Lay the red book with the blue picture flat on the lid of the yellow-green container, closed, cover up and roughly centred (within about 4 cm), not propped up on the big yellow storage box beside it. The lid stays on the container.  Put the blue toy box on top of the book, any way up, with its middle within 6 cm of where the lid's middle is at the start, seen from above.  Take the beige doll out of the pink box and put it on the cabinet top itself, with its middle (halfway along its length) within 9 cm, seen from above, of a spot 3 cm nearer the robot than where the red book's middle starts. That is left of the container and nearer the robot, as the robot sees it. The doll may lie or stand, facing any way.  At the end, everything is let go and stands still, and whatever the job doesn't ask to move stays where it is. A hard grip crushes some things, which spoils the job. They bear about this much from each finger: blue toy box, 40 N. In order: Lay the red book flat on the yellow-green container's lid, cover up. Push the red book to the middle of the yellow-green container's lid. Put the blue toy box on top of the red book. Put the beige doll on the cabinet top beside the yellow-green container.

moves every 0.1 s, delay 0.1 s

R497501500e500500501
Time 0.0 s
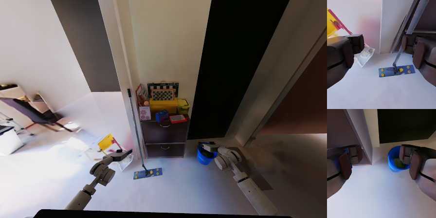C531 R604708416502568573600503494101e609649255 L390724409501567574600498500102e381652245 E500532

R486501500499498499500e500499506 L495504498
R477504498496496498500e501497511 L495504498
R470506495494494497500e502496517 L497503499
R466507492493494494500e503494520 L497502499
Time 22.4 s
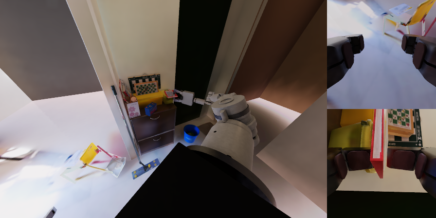C536 R523629516418502557500400504000e612578388 L300724268445567549565498576102e419652155 E450536

R498504505
R498504504
R498503502
R499502501
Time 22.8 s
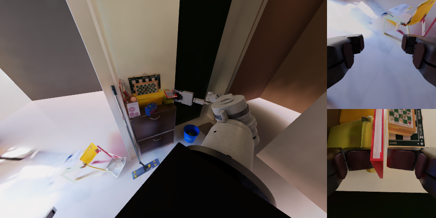C536 R522630518418502557500400503000e609581389 L300724268445567549565498576102e419652155 E450536

hold
R502501498500499500514
R504500497500499500507
R500500500
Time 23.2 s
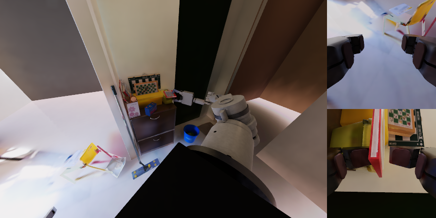C536 R524630516417502556501400504009e609581389 L301724269445567549565498576102e419652155 E450536

R500500500
R496501500
R496500501
hold
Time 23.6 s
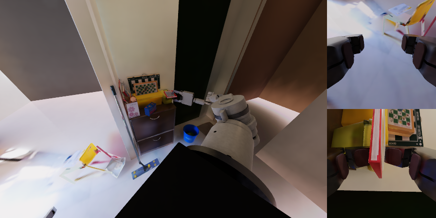C536 R522630516417502556500400504004e610581389 L300724268445567549565498576102e419652155 E450536

R496499504e495503502
R495499504e494503502
R498500501
hold
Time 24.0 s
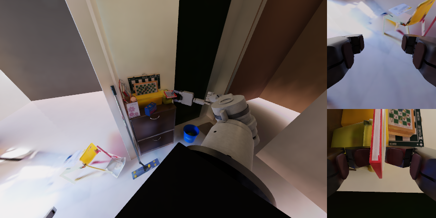C536 R521630517417502556500400503004e610581389 L300724268445567549565498576102e419652155 E450536

hold
hold
R503500498
R506500496
R508500495
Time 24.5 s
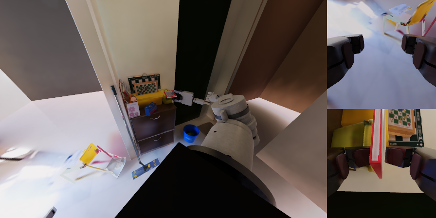C536 R522630517417502556500400504004e610580389 L300724268445567549565498576102e419652155 E450536

R508500495
R505500497
R505500498500500500506
R506500497500500500506
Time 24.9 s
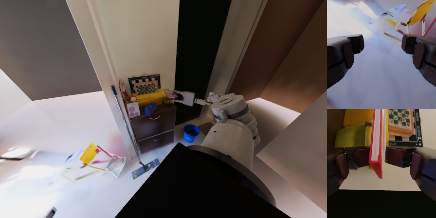C536 R525630515417502556500400504007e612579388 L300724268445567549565498576102e419652155 E450536

R505501498
R504500498500500500507
R504500497500500500510
R504501497
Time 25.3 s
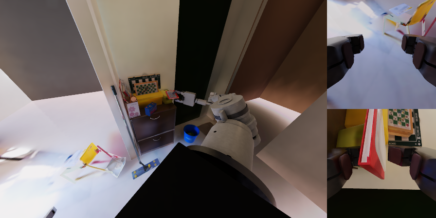C536 R527630514417502556500400504019e613579387 L300724268445567549565498576102e419652155 E450536

R503500499
R503500499500500500513
R503500498500500500510
R503500498
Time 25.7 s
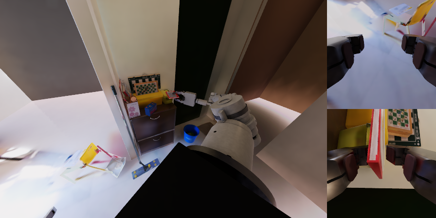C536 R528630513417502556501400504024e614578387 L300724268445567549565498576102e419652155 E450536

R503499498
R503499499
R503500499
R502500499500500500515
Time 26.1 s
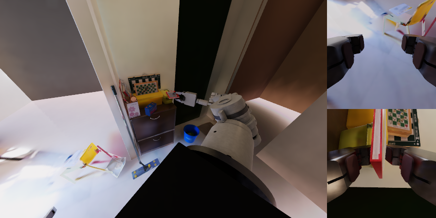C536 R529630512417502556501400504025e615578386 L300724268445567549565498576102e419652155 E450536

R502500499500500500515
R502500499
R502500499
R502500499
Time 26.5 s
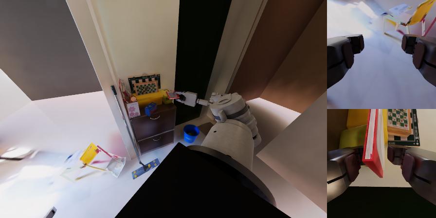C536 R530630512417502556501400504039e616577386 L300724268445567549565498576102e419652155 E450536

R502500498
R502500498
R503500499
R503500499
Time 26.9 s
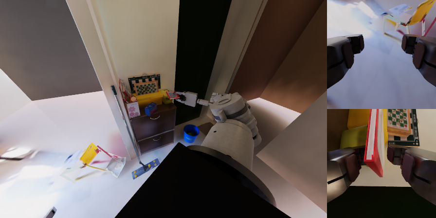C536 R530630511417502556501400504039e616577386 L300724268445567549565498576102e419652155 E450536

R502500499
hold
hold
hold
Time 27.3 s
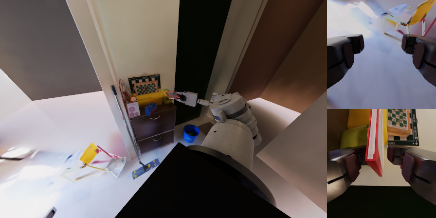C536 R531630511417502556501400504039e617577386 L300724268445567549565498576102e419652155 E450536

hold
hold
R500500500500500500483
R500500500500500500483
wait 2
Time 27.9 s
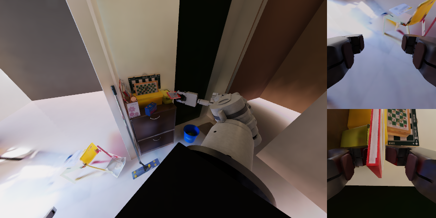C536 R531630511417502556501400504021e617577386 L300724268445567549565498576102e419652155 E450536

hold
hold
hold
hold
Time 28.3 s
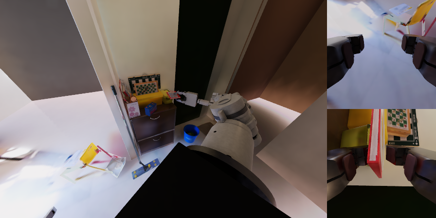C536 R531630511417502556501400504020e617577386 L300724268445567549565498576102e419652155 E450536

hold
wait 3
R498500501
R495499503
R494499504
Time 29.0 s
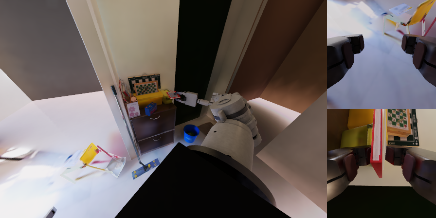C536 R531630511417502556500400504021e616577386 L300724268445567549565498576102e419652155 E450536

R495499503
R495500502
R496500502
R497500502
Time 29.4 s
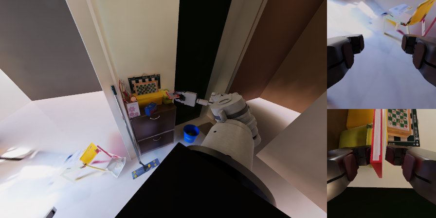C536 R528630512417502556500400504021e615577386 L300724268445567549565498576102e419652155 E450536

R498500501
hold
hold
R500500500500500500510
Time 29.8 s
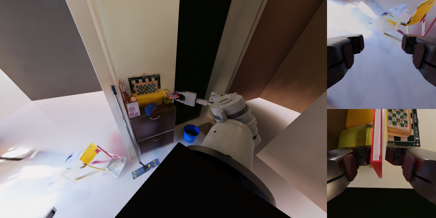C536 R528630512417502556500400504021e615578387 L300724268445567549565498576102e419652155 E450536

R501500500500500500510
R501500500500500500509
R500500500500500500511
hold
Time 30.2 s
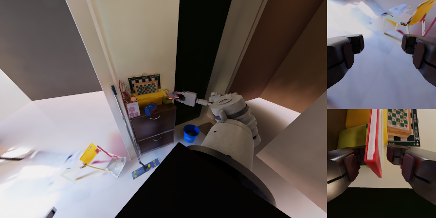C536 R528630512417502556500400504035e615578387 L300724268445567549565498576102e419652155 E450536

hold
hold
hold
hold
